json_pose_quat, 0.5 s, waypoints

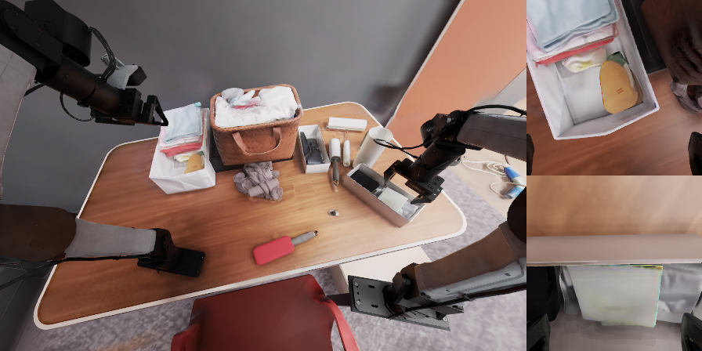R 289 -362 78, -2 3 -100, -68 -73 -1, 82. L 273 356 319, 46 0 -89, 2 -100 0, 98. Camera -47 -29 579, 56 16 -81, 17 -98 -8
{"right": {"position": [0.289, -0.362, 0.078], "rotation": [0.009, -0.930, 0.367, 0.013], "gripper": 0.082}, "left": {"position": [0.273, 0.356, 0.319], "rotation": [0.000, -0.971, -0.008, -0.238], "gripper": 0.098}}

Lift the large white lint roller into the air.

{"right": {"position": [0.367, -0.394, 0.192], "rotation": [-0.017, -0.944, 0.305, -0.125], "gripper": 0.067}, "left": {"position": [0.273, 0.356, 0.318]}}
